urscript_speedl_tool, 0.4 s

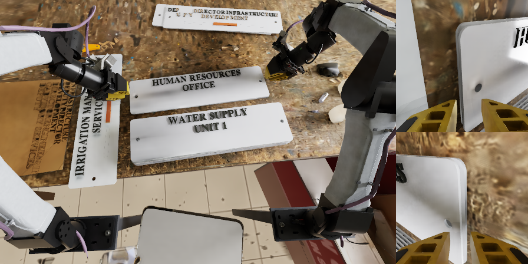R 257 526 413, -58 81 -10, 80 58 12, 17. L -225 519 334, 57 82 10, 80 -58 13, 22. Camera 554, 2 93 36, 100 -2 0

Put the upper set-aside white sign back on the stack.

speedl(in_tool([0.000, 0.000, 0.000, 0.00, 0.00, 0.00]), a=5) # right
rq_move(206) # right
speedl(in_tool([-0.001, 0.003, 0.002, 0.00, 0.00, 0.00]), a=5) # left
rq_move(200) # left
